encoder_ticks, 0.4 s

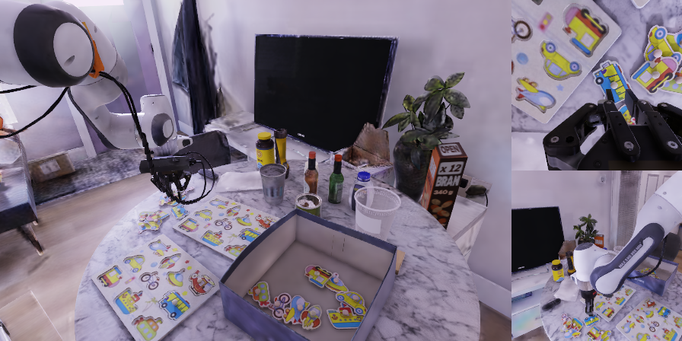R joints 23 48 8 -92 -11 139 -7, 585 339 64, -3 -3 -100, -69 73 0, 23. Camera 147 -421 599, 66 58 -48, 64 -77 -6
2311,2596,2136,999,1920,3626,1965,23

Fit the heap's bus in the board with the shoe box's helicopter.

2309,2592,2136,991,1920,3632,1965,23
